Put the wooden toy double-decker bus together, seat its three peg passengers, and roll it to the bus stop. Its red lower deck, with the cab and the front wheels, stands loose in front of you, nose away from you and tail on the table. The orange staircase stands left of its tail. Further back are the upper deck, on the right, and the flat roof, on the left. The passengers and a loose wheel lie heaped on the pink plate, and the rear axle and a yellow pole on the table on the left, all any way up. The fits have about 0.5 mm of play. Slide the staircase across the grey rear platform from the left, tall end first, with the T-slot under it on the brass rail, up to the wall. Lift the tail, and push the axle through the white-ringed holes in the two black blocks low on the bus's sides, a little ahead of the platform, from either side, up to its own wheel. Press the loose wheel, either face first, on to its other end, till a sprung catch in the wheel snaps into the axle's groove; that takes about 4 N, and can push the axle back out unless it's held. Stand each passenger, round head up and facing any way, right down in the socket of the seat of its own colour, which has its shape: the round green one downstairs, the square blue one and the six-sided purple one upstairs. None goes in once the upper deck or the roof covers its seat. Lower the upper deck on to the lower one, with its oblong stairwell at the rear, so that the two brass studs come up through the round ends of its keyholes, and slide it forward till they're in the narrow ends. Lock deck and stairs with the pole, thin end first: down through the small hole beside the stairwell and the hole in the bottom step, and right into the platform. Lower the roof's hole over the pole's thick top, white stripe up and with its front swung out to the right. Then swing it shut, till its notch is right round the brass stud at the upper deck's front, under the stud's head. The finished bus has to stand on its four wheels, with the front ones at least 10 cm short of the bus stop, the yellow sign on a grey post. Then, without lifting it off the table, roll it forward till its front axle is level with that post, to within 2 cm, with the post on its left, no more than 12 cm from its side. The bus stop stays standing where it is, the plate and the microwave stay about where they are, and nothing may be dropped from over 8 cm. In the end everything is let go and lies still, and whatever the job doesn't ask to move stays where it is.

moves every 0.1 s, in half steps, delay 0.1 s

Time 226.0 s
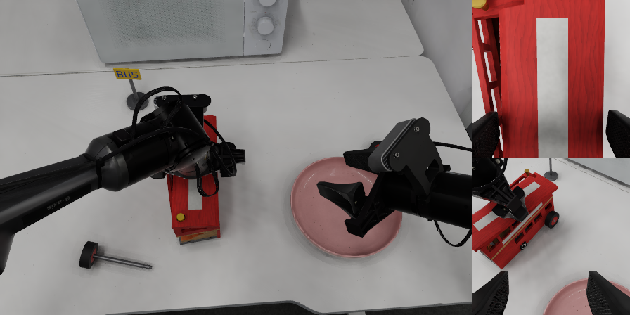C557 R537614319436556553566505575061 L485641337496593536600502505086

L498494498500500500509
L498496498
L498496498
L498496496
L494496498500494500500
L488496501500488500500
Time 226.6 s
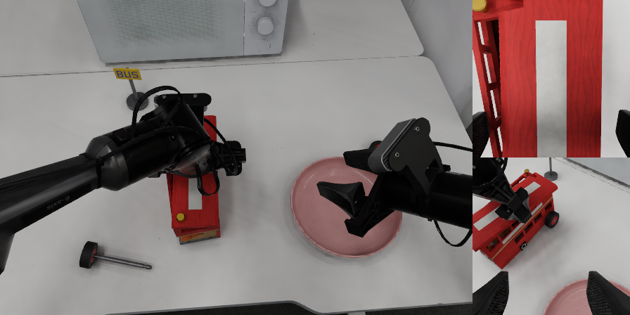C557 R537614319436556553566505575061 L485640337496593536600502505098

L484496501500484498500
L484496503500482498500
L484494503500480496500
L484494503502480496500
